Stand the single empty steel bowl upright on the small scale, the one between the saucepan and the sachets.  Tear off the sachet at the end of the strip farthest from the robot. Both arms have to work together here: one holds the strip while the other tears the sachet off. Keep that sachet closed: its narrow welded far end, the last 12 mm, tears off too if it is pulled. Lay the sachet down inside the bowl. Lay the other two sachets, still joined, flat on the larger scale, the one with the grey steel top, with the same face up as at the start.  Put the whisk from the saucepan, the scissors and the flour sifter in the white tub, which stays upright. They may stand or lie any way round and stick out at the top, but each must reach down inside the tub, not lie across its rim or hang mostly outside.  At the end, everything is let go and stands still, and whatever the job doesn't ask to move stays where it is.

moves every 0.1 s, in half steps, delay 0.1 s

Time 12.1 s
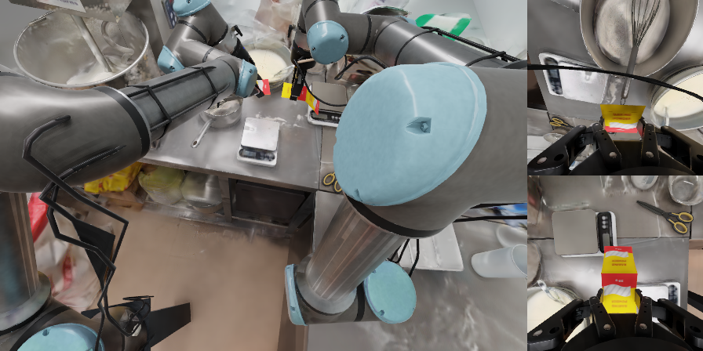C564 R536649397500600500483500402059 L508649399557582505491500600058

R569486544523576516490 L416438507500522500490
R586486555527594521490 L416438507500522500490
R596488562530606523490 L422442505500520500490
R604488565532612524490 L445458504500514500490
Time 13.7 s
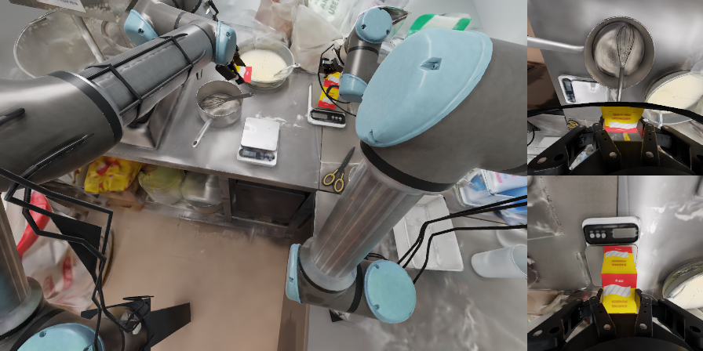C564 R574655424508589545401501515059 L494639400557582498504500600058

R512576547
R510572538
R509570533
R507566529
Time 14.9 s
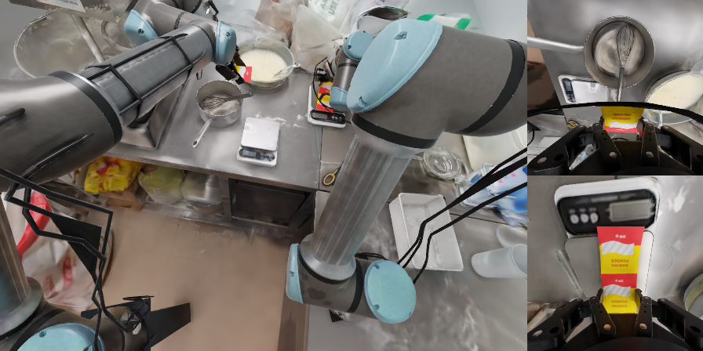C564 R577673433509588546402500518059 L494639400557582498503500600058

hold
hold
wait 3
R500500500500498500516
R500500500500498500516
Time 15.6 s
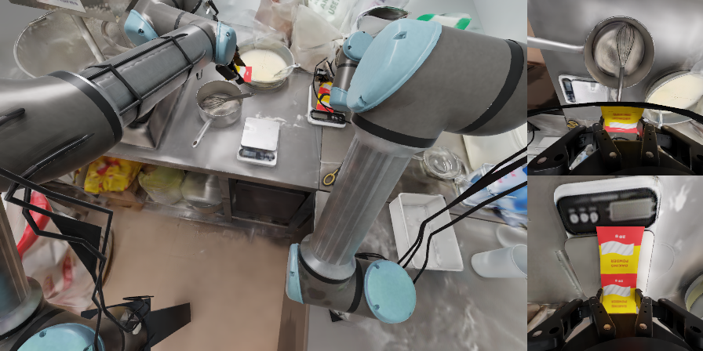C564 R577674433509588546402500519060 L494639400557582498503500600058

R500500500500498500516
R500500500500500500516
R498478489500500500515
R496458478
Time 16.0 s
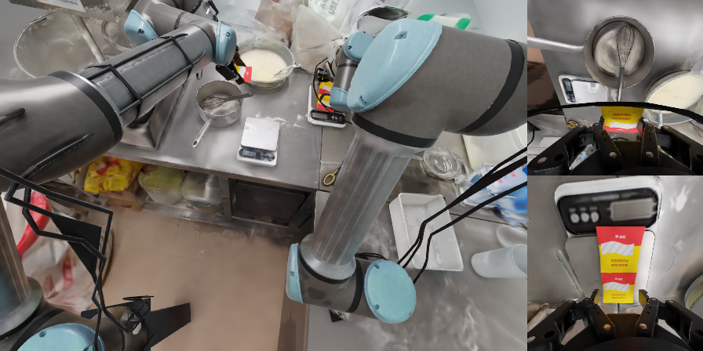C564 R577673433509588546402500518075 L494639400557582498503500600058

R495424458
R493396438
R517396399493494510500
R541404366486486517500
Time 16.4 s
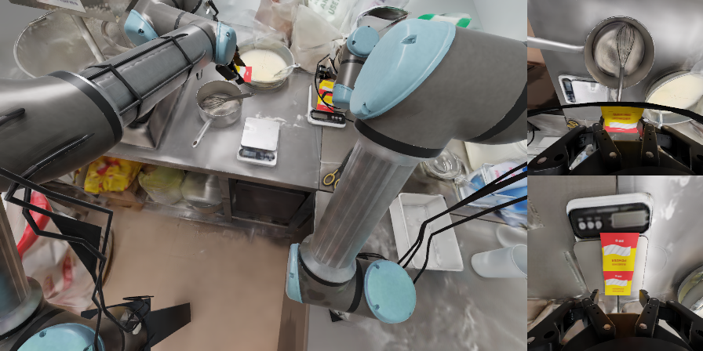C564 R577666429509588546402500518076 L494639400557582498503500600058

R567422335479478527500
R585436316476474532500
R594446303473470537500
R600452297472470539500
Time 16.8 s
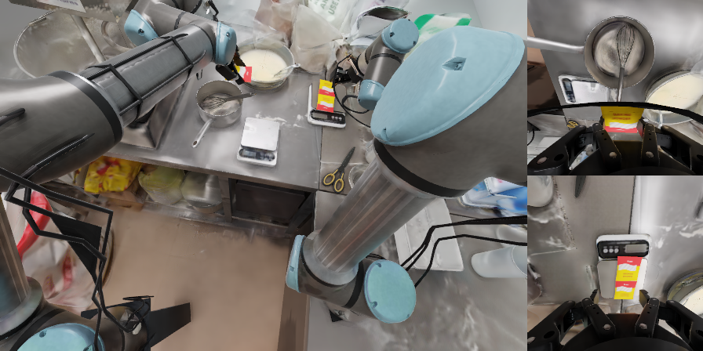C564 R584656411497592539401492511076 L494639400557582498503500600058

R601454295472470539500
R602454294472470539500
R600454293471470540500
R600454293471470540500
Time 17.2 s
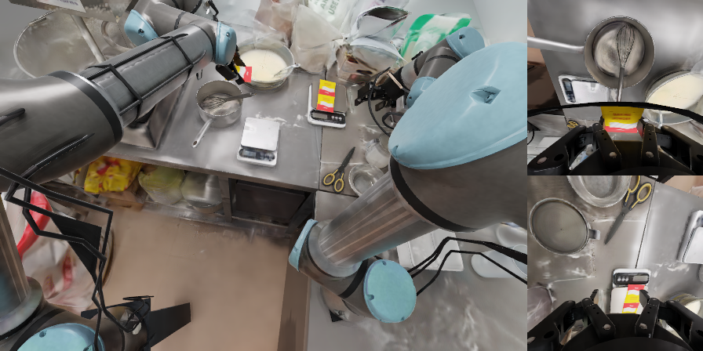C564 R598650383476594524403475499076 L494639400557582498503500600058

R602456294471470540500
R603458292472468542500
R598498303472468542500
R592538312472470542500
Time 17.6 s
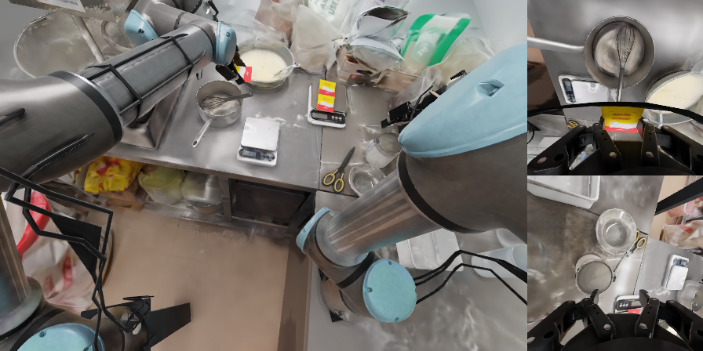C564 R611646358458591507409459491076 L494639400557582498503500600058

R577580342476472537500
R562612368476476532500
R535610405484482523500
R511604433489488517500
